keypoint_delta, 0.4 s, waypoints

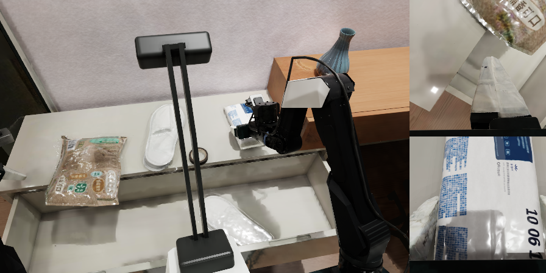R 152 681 625, -20 58 79, 97 1 25, 101. L -506 623 380, 45 86 23, 71 -19 -68, 0. Camera 987, 0 77 64, 100 0 0

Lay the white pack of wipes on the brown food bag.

R500505498505510493496507493 L500500500500500500500500500
